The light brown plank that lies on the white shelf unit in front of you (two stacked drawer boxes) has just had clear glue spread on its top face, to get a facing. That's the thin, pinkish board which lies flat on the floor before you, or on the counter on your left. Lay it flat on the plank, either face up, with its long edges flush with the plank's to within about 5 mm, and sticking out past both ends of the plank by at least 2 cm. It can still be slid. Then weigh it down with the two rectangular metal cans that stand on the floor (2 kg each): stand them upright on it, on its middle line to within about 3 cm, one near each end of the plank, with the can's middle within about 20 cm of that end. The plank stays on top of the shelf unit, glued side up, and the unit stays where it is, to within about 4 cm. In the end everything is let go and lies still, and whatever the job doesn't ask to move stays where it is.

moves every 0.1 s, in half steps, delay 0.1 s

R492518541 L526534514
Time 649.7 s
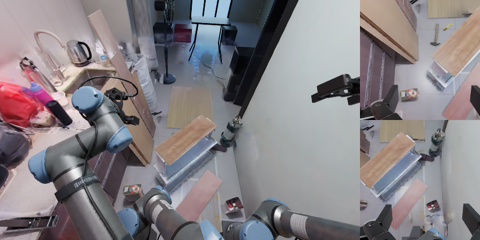C549 R598564327504588547600499493088 L437637365502588548600502493087

R485538585 L554566531
R486570617 L578604542
R492586620 L582614543
R501608609 L581626537
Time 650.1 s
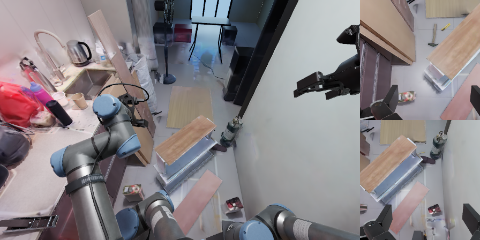C549 R596573342504588547600500493088 L447650371502588548600502493087

R509618599498502502500 L578626534
R518632580493506505500 L573628527498502500500
R522634568491510509500 L569626525496504501500
R524642554488510510500 L564624518492506501500
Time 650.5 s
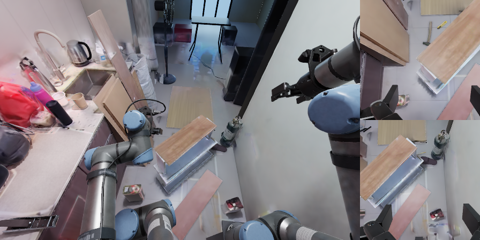C549 R597595360503590544600501490088 L461673377502588548600502492087

R525646546488510512500 L560622515491506503500
R527650537488510512500 L557620511490504502500
R525652532488510514500 L555620509489502504500
R523650522490510515500 L550618504489502504500
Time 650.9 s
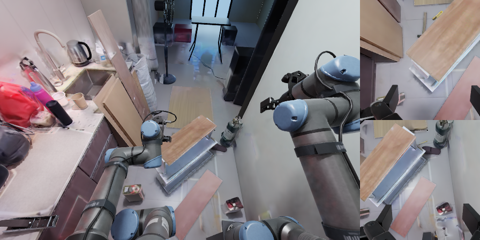C549 R602622368499593538598508484088 L472695379502590543599503489087

R524652518487510516500 L550618502489502504500
R521654511487508516500 L547616499488502502500
R521656509487508516500 L546616501488502502500
R517656505487508516500 L545614499487502504500
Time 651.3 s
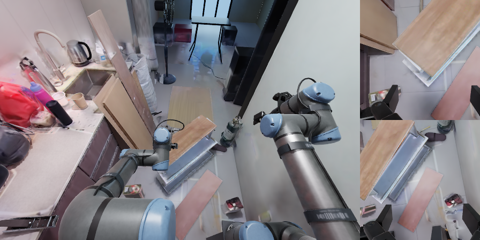C549 R606650372491595531596516477088 L481717380501593536599504487087

R516656502487508516500 L545614497487500504500
R512654498487508518500 L543612495487500504500
R513654496487508518500 L541612496487502504500
R511656494487508516500 L541612494487502504500
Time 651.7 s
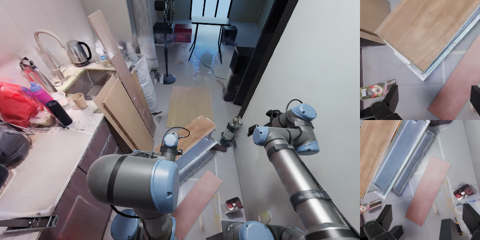C549 R609678372482595524592525471088 L489738379499596528599505486087

R509656491488506514500 L541610494488502502500
R506656489488506514500 L542610492488502502500
R504656486487506516500 L542610492488502502500
R500656486488508514500 L542610492490502502500
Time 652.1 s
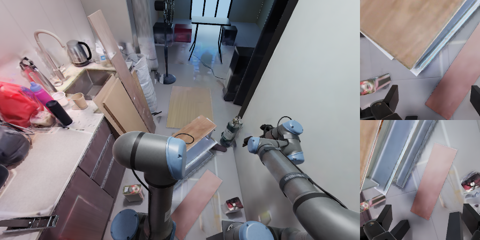C549 R610707370473595517588531465088 L497758378498598520599506484087

R498656484488506512500 L540610492490504500500
R497654483488506512500 L540610490490504500500
R495656481488506512500 L540610488490504500500
R493656481488506510500 L542610488492504499500
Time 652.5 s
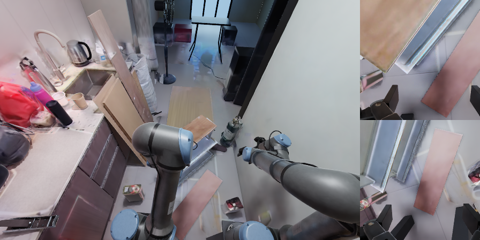C549 R610736368466593511584536459088 L504778376497599514598505482087

R491656478489506508500 L540612488492506499500
R487654478489506506500 L540610488492508497500
R486654476489506506500 L541610486492508499500
R482654475489506504500 L541610486494508497500
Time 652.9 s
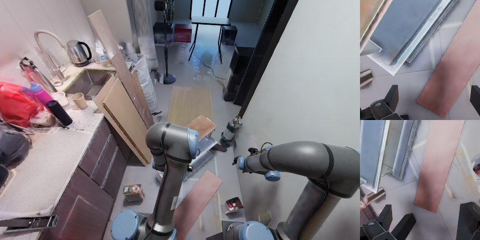C549 R608764364462592506580537453088 L512798374499600509597503478087

R481654477489506504500 L541612486494508497500
R477654478491506503500 L541612486497510495500
R477654476492506501500 L541610486497512495500
R474652474492504499500 L541610484499514494500
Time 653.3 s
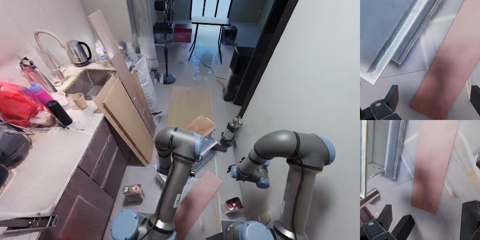C549 R604793360460591502578536448088 L519819372501600506596501472087

R473652476490504497500 L541612486499514494500
R469650475492504497500 L539612484499516492500
R467652475493506495500 L539612486501516492500
R464652472493506493500 L539612484501518492500
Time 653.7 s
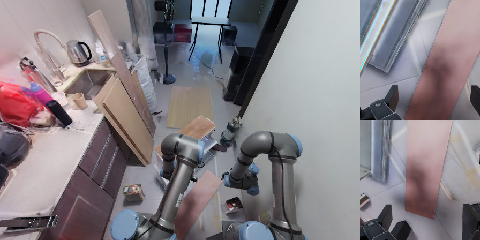C549 R599820356461592499577532444088 L526839369506600505593496464087

R464652474493506491500 L541612484503518492500
R460650472494506489500 L539612484503520490500
R460648474496506487500 L537612483505522491500
R456648471494506487500 L537614483505522491500
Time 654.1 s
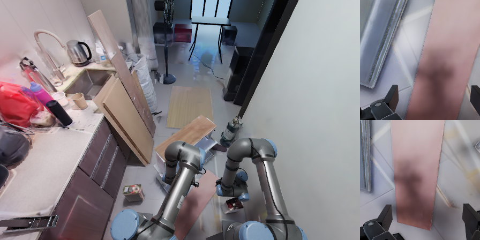C549 R592848351467594497576525440088 L534859367512599507588492453087

R456646473496508487500 L537612481507524491500
R451646474494508487500 L537614483505524491500
R449646474496508485500 L533614481505524491500
R447642476494508489500 L529614484503520492500
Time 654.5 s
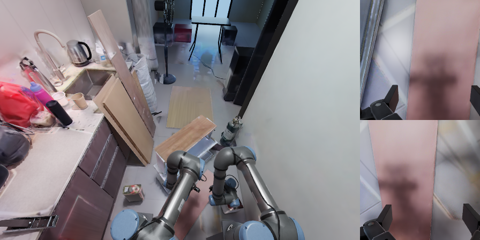C549 R584875347475597496575517436088 L541880364519598508579490440087

R447636476495508495500 L525612484503518496500
R454618483496504499500 L512604488500510498500
R462604486 L500594488
R479560493 L493556493
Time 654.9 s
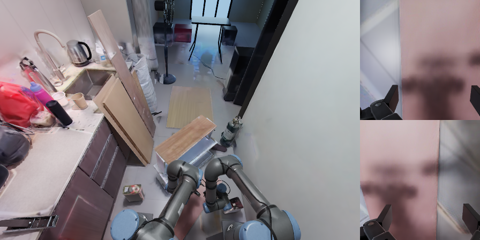C549 R574899344478597494573513433088 L545899362523597508573488432087

R493526495 L497524495
hold
hold
hold
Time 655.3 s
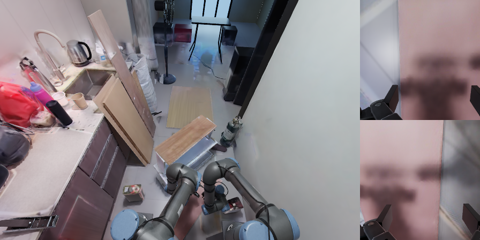C549 R573904343478597494573513433088 L544904362523597508573488432087

hold
R492522501 L496524499
R484544500 L490544498
R476576498 L480576497
R475590494 L477590494
R476592496 L477592492
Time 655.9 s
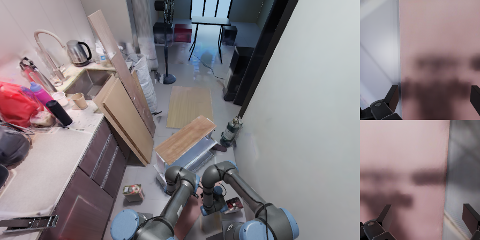C549 R570913343478597494573513433088 L542913362523597508573488432087

R481582495 L481582493
R490562497 L489562494
R497546495 L494548497
R501534496 L498534498
